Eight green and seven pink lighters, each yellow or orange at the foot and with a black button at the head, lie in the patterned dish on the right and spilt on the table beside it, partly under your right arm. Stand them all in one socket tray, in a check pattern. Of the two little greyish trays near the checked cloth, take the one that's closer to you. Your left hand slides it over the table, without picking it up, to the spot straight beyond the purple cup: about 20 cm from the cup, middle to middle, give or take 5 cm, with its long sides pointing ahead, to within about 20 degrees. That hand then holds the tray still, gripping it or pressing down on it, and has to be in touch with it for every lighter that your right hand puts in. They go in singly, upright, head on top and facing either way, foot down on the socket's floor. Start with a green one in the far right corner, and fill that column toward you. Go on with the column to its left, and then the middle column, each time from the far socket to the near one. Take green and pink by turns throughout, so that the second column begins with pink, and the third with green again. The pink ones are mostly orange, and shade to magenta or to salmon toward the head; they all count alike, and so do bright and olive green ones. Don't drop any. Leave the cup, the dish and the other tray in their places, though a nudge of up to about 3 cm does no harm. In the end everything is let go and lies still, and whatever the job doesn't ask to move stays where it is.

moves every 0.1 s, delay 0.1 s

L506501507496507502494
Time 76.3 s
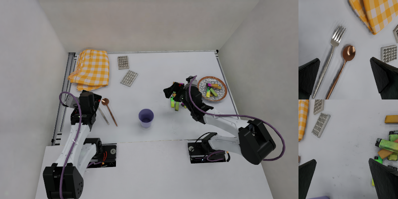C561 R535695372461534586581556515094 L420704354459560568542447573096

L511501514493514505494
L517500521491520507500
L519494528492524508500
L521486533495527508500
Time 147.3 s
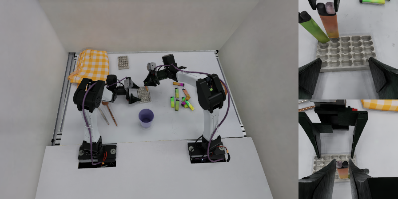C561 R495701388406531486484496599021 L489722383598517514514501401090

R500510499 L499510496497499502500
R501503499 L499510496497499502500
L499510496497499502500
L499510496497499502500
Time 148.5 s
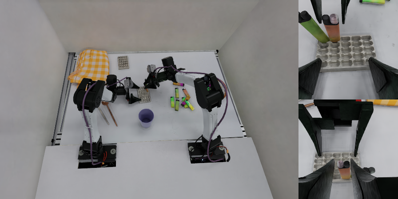C561 R495705387406530484483499599027 L489722383598517514514501401090

R503483504 L499510496497499502500
R508474506 L499510496497499502500
R514465508504501501500 L499510496497499502500
R524458510505500502500 L499510496497499502500
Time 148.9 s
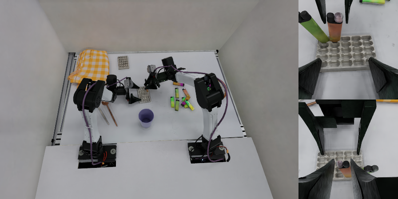C561 R496706386407532483483503598027 L489722383598517514514501401090

R534451512506500502500 L499510496497499502500
R536452507504503497508 L499510496497499502500
R533457499502507491508 L499510496497499502500
R530466489498509486508 L499510496497499502500
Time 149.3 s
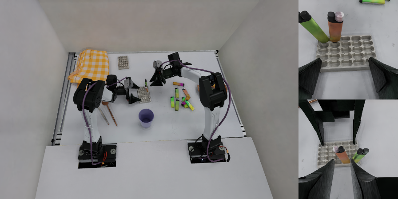C561 R506701390407533485486507599030 L489722383598517514514501401090

R528475486497511482500 L499510496497499502500
R532484488495513479500 L499510496497499502500
R536490489494514477500 L499510496497499502500
R539494489493515475500 L499510496497499502500
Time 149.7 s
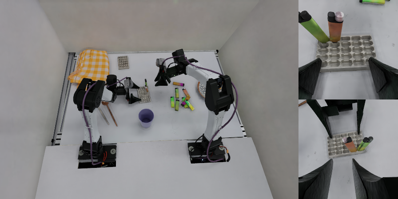C561 R513696386411544489495513599033 L489722383598517514514501401090

R541495489493516475500 L499510496497499502500
R541493490494516475500 L499510496497499502500
R541491490495516475500 L499510496497499502500
R542491489495516474500 L499510496497499502500
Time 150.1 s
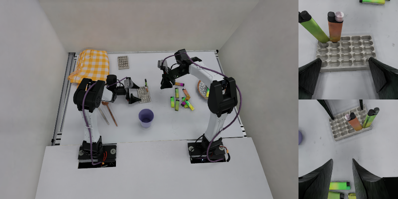C561 R522698382422562494510523597033 L489722383598517514514501401090

R542491490495516474500 L499510496497499502500
R543491490496516474500 L499510496497499502500
R543490491497515474500 L499510496497499502500
R543490492499515474500 L499510496497499502500
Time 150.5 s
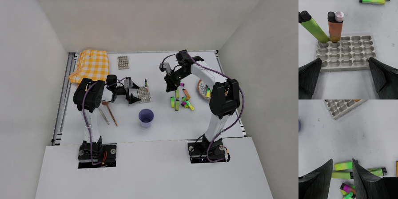C561 R531700377437577495527529592033 L489722383598517514514501401090

R543490493499515473500 L499510496497499502500
R543491493500514473500 L499510496497499502500
R544494493500514473500 L499510496497499502500
R543496493501513472500 L499510496497499502500
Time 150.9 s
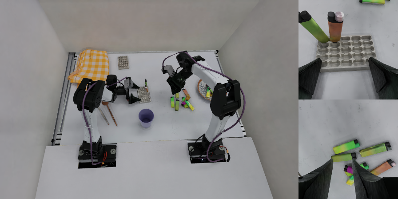C561 R541703375455589496544526586033 L489722383598517514514501401090

R541497492501513473500 L499510496497499502500
R533495493502509478500 L499510496497499502500
R530497491501508480500 L499510496497499502500
R527497491502506481500 L499510496497499502500
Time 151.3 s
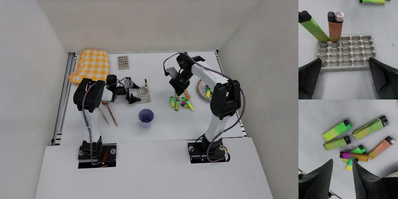C561 R549705373473596498557518580033 L489722383598517514514501401090

R525497491502505482500 L499510496497499502500
R523496492502505483500 L499510496497499502500
R518493495503503487500 L499510496497499502500
R514494497503502490500 L499510496497499502500
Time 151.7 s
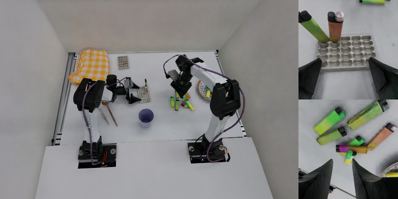C561 R554707371485599497563512577033 L489722383598517514514501401090

R511496498503501492500 L499510496497499502500
R509498498503500493500 L499510496497499502500
R508498500503500494500 L499510496497499502500
R507498501504499495500 L499510496497499502500
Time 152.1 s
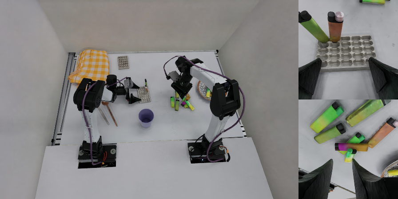C561 R555709370488599496565511575033 L489722383598517514514501401090

R506497503505499495500 L499510496497499502500
R506496503504499495500 L499510496497499502500
R506494503505499495500 L499510496497499502500
R506493504505499495500 L499510496497499502500
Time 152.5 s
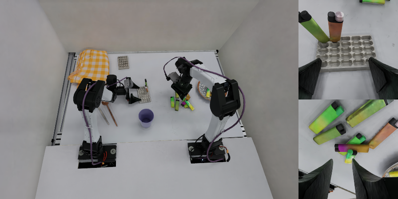C561 R555710370488599496565511575033 L489722383598517514514501401090

R506493503504499495500 L499510496497499502500
R506492503504499495500 L499510496497499502500
R505492502504499496500 L499510496497499502500
R504492502503499497500 L499510496497499502500
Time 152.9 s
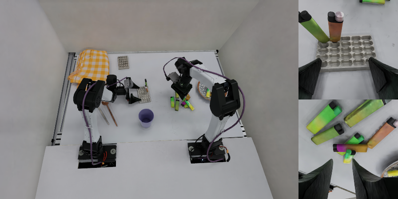C561 R556710370491600497565508576033 L489722383598517514514501401090

R503493501503500499500 L499510496497499502500
R501494501 L499510496497499502500
R500496500 L499510496497499502500
L499510496497499502500
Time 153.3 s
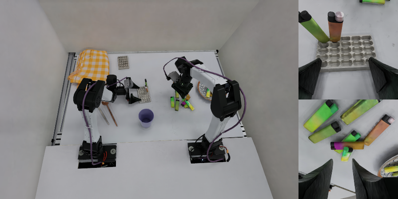C561 R556708371492600500565505576033 L489722383598517514514501401090

L499510496497499502500
L499510496497499502500
R490495504499496507540 L499510496497499502500
R480488508500492514540 L499510496497499502500
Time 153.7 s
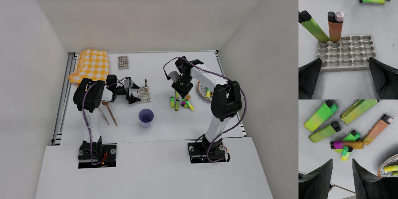C561 R556708371492600501565504576039 L489722383598517514514501401090

R470482513501488519540 L499510496497499502500
R464478518502485524524 L499510496497499502500
R462480519503484525519 L499510496497499502500
R461485517502483526509 L499510496497499502500
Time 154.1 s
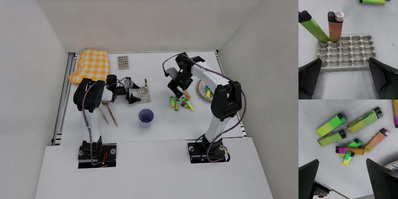C561 R550702374478597502556511582088 L489722383598517514514501401090

R460490516501483526500 L499510496497499502500
R459493518502482526500 L499510496497499502500
R458495520503482526500 L499510496497499502500
R458495520504482527500 L499510496497499502500
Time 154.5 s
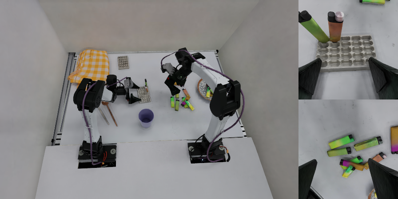C561 R540698377458591499540520590091 L489722383598517514514501401090

R457495523506483528500 L499510496497499502500
R456495525508483528500 L499510496497499502500
R455494526509483528500 L499510496497499502500
R455494527510483529500 L499510496497499502500
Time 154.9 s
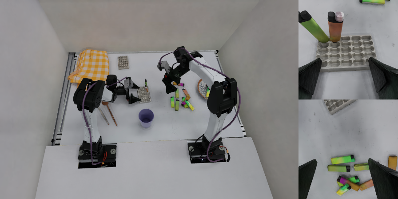C561 R530697380440580494522524595091 L489722383598517514514501401090

R456493527511483529500 L499510496497499502500
R455494526511483529500 L499510496497499502500
R455493526512483529500 L499510496497499502500
R454493525513483530500 L499510496497499502500
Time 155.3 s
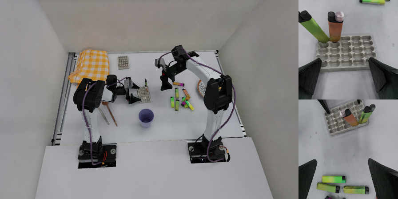C561 R520697386426566490505520598091 L489722383598517514514501401090

R464494518510486524500 L499510496497499502500
R466494515510486522500 L499510496497499502500
R468493514509487521500 L499510496497499502500
R468493515509488521500 L499510496497499502500
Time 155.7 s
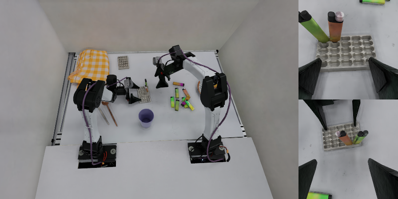C561 R512697390416553486492512599091 L489722383598517514514501401090

R474495511507490517500 L499510496497499502500
R478499507505492513500 L499510496497499502500
R480500505504494510500 L499510496497499502500
R481502504503495509500 L499510496497499502500
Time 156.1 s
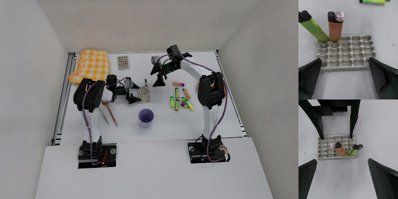C561 R506697392412545484485506599091 L489722383598517514514501401090

R482505503502496508500 L499510496497499502500
R484508502500497507500 L499510496497499502500
R485512500499497506500 L499510496497499502500
R487514498497497505500 L499510496497499502500
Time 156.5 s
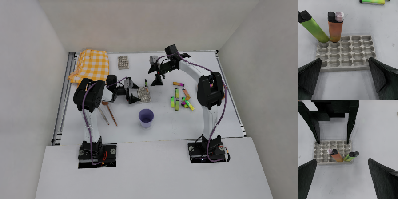C561 R503696394411543484483501599091 L489722383598517514514501401090

R489514497496497504500 L499510496497499502500
R492512498496498504500 L499510496497499502500
R494511498496498504500 L499510496497499502500
R494511498496498504500 L499510496497499502500
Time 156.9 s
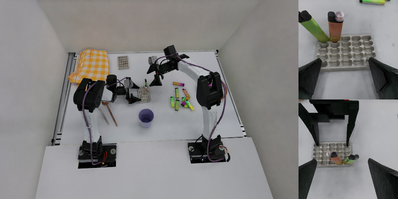C561 R501696393411542484483500598091 L489722383598517514514501401090

R495510498497497504500 L499510496497499502500
R495510497497498503500 L499510496497499502500
R497507497497498502500 L499510496497499502500
R498502498 L499510496497499502500
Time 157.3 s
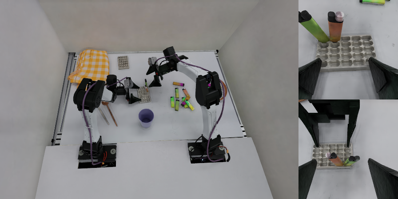C561 R501699393410540482482503598091 L489722383598517514514501401090

R498497500 L499510496497499502500
R499496501 L499510496497499502500
R499496501 L499510496497499502500
R500496501 L499510496497499502500
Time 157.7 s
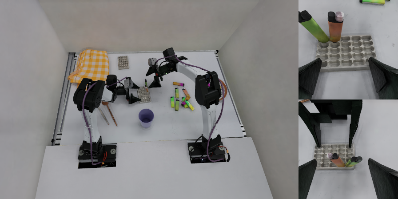C561 R500700392410539481481504598091 L489722383598517514514501401090

R500497502 L499510496497499502500
R500497502 L499510496497499502500
R500497502 L499510496497499502500
L499510496497499502500
L499510496497499502500
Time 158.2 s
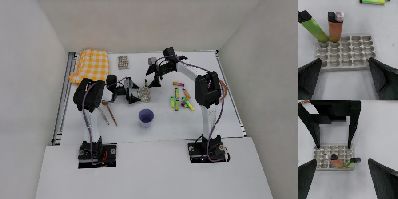C561 R500699393410539481481504598091 L489722383598517514514501401090

L499510496497499502500
L499510496497499502500
L499510496497499502500
L499510496497499502500
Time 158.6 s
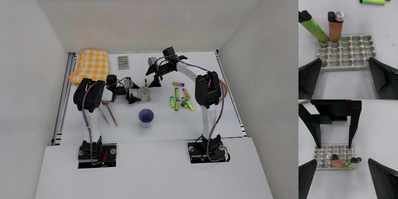C561 R500699393410539481481504598091 L489722383598517514514501401090

R496508501 L499510496497499502500
R493514501502501500500 L499510496497499502500
R492515501 L499510496497499502500
R492519499 L499510496497499502500
R494520499 L499510496497499502500
R495521500 L499510496497499502500
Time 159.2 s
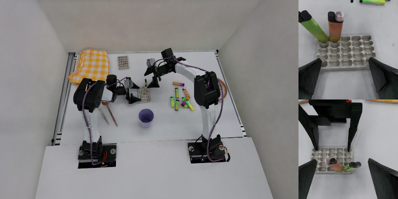C561 R497701392409538481479501598091 L489722383598517514514501401090

R497520500498502498500 L499510496497499502500
R498519500498502498500 L499510496497499502500
R498519499498502498500 L499510496497499502500
R498519498499502498500 L499510496497499502500
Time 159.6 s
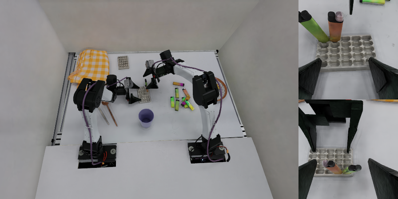C561 R496704393409537480479501598091 L489722383598517514514501401090

R499518497498502497492 L499510496497499502500
R499517498498502497492 L499510496497499502500
R501515499498503497484 L499510496497499502500
R502513500499503497488 L499510496497499502500
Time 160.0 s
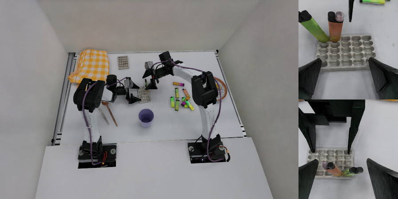C561 R495706392409537480479501598085 L489722383598517514514501401090

R502512500499503497491 L499510496497499502500
R502511499499502497500 L499510496497499502500
R503510499499502498500 L499510496497499502500
R502510499498502498500 L499510496497499502500
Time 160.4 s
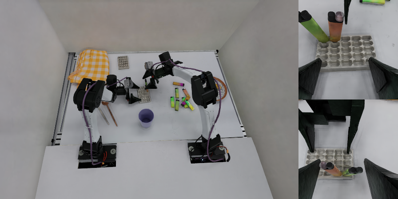C561 R494706392409537480479501598077 L489722383598517514514501401090

R502509499498502498491 L499510496497499502500
R502505500499502498491 L499510496497499502500
R501503501500501499493 L499510496497499502500
L499510496497499502500
